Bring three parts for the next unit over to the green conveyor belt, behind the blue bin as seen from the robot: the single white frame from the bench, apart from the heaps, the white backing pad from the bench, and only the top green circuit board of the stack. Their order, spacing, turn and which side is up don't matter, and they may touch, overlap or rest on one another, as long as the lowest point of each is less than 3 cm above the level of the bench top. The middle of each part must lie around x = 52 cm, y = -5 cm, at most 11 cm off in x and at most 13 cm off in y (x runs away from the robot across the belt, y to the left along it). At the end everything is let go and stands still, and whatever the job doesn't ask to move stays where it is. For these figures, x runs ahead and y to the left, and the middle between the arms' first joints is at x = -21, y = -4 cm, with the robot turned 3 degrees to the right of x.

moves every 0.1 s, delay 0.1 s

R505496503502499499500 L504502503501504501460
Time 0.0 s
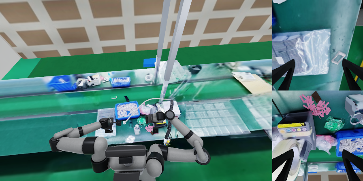C551 R530736353499595530400499498090e592699280 L434767347499600498507498400089e384678294

R510492507504499499500 L507504504501508502460
R518482513507498498500 L514506506501513503466
R524474518509497497500 L516506510503516505487
R517480513507498498500 L513503508502511503500e510496514
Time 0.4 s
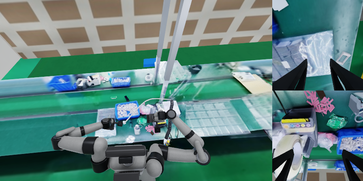C551 R536732356500593536400503493090e592699280 L438769350494600502492501400040e386678297

R516480511507498497500 L512503507502510502500e511494514
R521476512508497496500 L512503512504513504500
R521475513508499497500 L513502510503512503500
R520477510507499497500 L515504509502513503500
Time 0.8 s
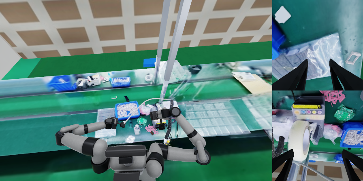C551 R542724360502590543401507489090e592698280 L443770353491599506477503403040e389678302

R521477509507497496500 L514506511503516505500
R520477509507499497500 L518508510503518505500
R515482506506500497500 L519506511504518505500
R509490503504500499500 L517506513504518505500
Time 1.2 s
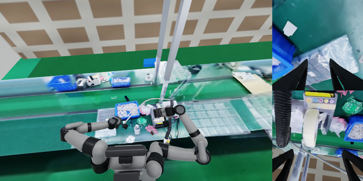C551 R547719363504587548402512486090e592697280 L448772357487598512458505409040e393679307

R506494502 L517507512504519505500
R504496501 L516508512504518506500
R503496501 L516509511504518506500
R503496501 L517508511504518505500
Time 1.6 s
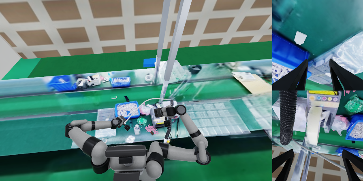C551 R548717363505586550402513486090e592698280 L454776363483596522434505425040e398680313

R502496501 L516508511504518505500
R502497501 L515509511504518505500
L514509510504517505500
L510506506502511503500
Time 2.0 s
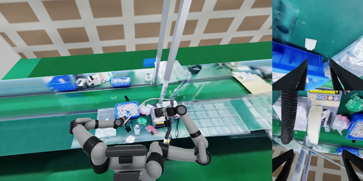C551 R549717363505586551402513487090e592698279 L459779367482594530419503441040e402681317

L508505504502509502500
L506506505502509502500
L505507504502509503500
L504504503501506502500
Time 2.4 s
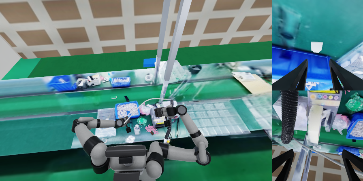C551 R549716363505586551402513487090e592698279 L462781369483592535412501453040e404682320

L503504501501504501500
L502505502
L501506501501503501500
L502506501501503501500
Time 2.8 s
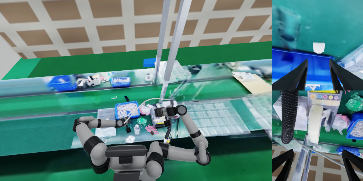C551 R549716363505586551402513487090e592698279 L463782370483591537410501457040e406683321

L502507499
L502506499500502500500
L501504499
L500503499
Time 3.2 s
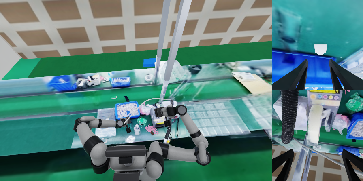C551 R549716363505586551402513487090e592698279 L463784370484591537409501458040e406683321

L500503499
L500502498
L501502498
hold
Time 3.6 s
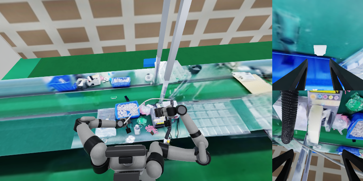C551 R549716363505586551402513487090e592698279 L463784370484591537409501459040e406683321

hold
hold
hold
L497503501
L495507503
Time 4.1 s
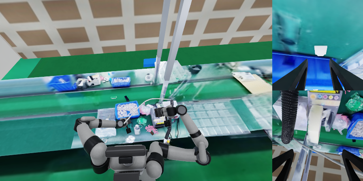C551 R549716363505586551402513487090e592698279 L463785370484591538409501459040e406684321

L494511503
L496512502
L499509500
L500508501
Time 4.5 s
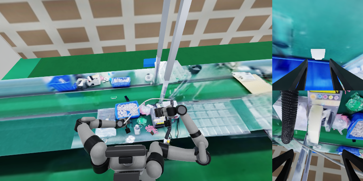C551 R549716363505586551402513487090e592698279 L461788371484591538409501459040e406686321

L500509501
L500509501
L501509501
L500508502
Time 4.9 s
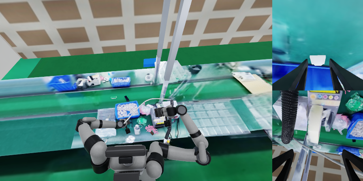C551 R549716363505586551402513487090e592698279 L461792372484591537409501459042e407688322

L500507501
L499509501
L499508501500499500495
L500505500500499500495
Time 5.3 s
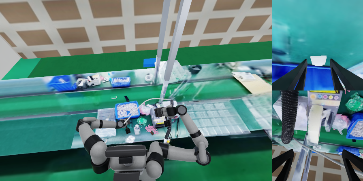C551 R549716363505586551402513487090e592698279 L461792372483591537409500459042e407688322

L499504499500500499492
L499503498500500499492
L500502498500500499495
L501501497500500499492
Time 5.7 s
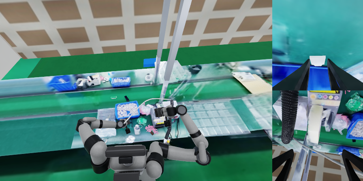C551 R549716363505586551402513487090e592698279 L461792372483591537409499459031e407688322

L500501498500500499492
L500501498500500499492e502504501
L503501499500500499492e503505502
L503501499500500499495e503505502
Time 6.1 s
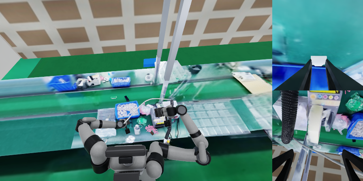C551 R549716363505586551402513487090e592698279 L460792371482591537409499459025e407688322

L503501499500500499495
L503501499500500499506
L503500498
L503499498
L502499498e503505502
L500500500
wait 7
L502490497500499499500
L502479494500497499500
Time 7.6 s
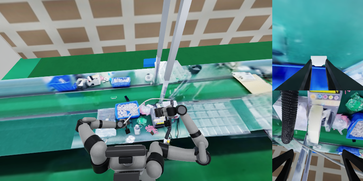C551 R549716364505586551402513487090e592698279 L461791370484592537409500459025e406687321

L502464488500491497500
L498455487500485496500
L497456493500484494500
L497461502501483493500
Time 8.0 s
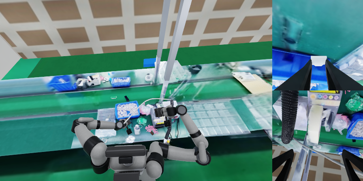C551 R549716364505586551402513487090e592698279 L465776364486593534415506448025e403681318

L493468516500481494500
L492473526499481494500
L493480533500484494500
L489489534499486495500
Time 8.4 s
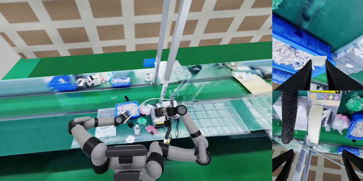C551 R549716364505586551402513487090e592698279 L464765373488594533428514432025e401678316

L489494532498487495500
L495497519498492497500
L498497521499493497500
L500499526497492496500
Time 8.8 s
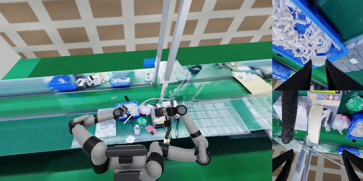C551 R549716364505586551402513487090e592698279 L460762386488595531442518421025e401680318

L496498535498489495500
L498498523499493497500
L501501520498494497500
L500504526497492496500
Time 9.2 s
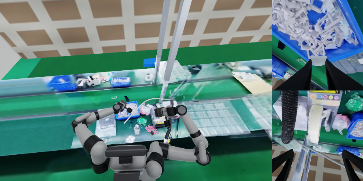C551 R549716364505586551402513487090e592698279 L458761397490595528452520415025e404684322

L497501536498489494500
L500501523498493496500
L502504521498493496500
L502508526498491495500
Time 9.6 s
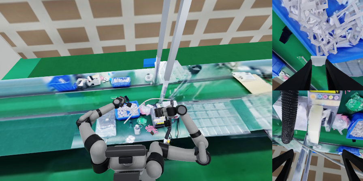C551 R549716364505586551402513487090e592698279 L456762410492596527464522409025e409689326

L499507533499489494500
L501504522499493496500
L503509520499493495500
L500512527499490494500
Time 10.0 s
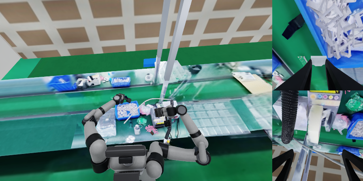C551 R549716364505586551402513487090e592698279 L454764421495597525478524405025e417694331

L497516530499488493500
L500521525501489493500
L503526521501489493500
L503526515500490493500
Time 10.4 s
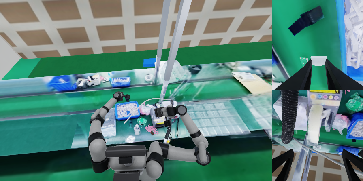C551 R549716364505586551402513487090e592698279 L450772433499596526498526404025e427699335

L504523509500493495500
L505520506501496496500
L506517504501497497500
L503515502500497498500
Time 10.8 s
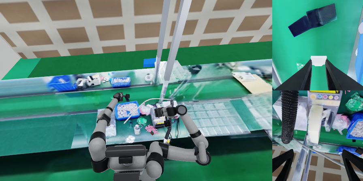C551 R549716364505586551402513487090e592698279 L449780436502596528507528404025e436702337

L504512501500498498500
L505508501500499498500
L504507500
L502506500
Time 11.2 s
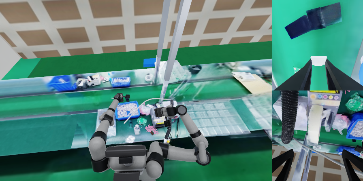C551 R549716364505586551402513487090e592698279 L449784438503596529511529405025e440706338

L503506499
L503506498499499499500
L504504500
L504503501
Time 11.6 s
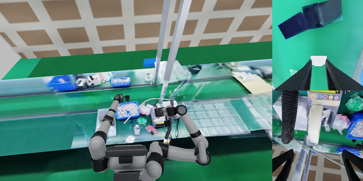C551 R549716364505586551402513487090e592698279 L449787437502596529512529405025e441708338

L504502500
L504501499499500499515
L503499500500500499515
L502497501500500499510
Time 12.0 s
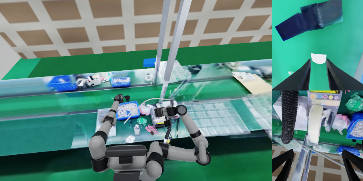C551 R549716364505586551402513487090e592698279 L449788437503596528512528405037e442710337

L500497501
L499497501
hold
hold
